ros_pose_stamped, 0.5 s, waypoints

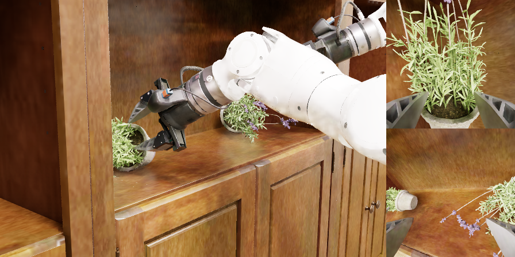R 474 -187 189, 77 49 -42, 34 -86 -37, 87. L 587 215 89, 84 17 -51, 54 -24 81, 54. Camera -91 884 284, 61 -76 -19, -78 -63 0
right_pose: {position: {x: 0.4739, y: -0.1870, z: 0.1891}, orientation: {x: -0.840, y: -0.059, z: -0.475, w: 0.256}}
right_gripper: {position: 0.0866}
left_pose: {position: {x: 0.5867, y: 0.2153, z: 0.0894}, orientation: {x: 0.657, y: 0.568, z: 0.431, w: 0.243}}
left_gripper: {position: 0.0537}

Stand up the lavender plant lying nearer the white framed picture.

left_pose: {position: {x: 0.6231, y: 0.2218, z: 0.0634}, orientation: {x: 0.660, y: 0.566, z: 0.432, w: 0.240}}
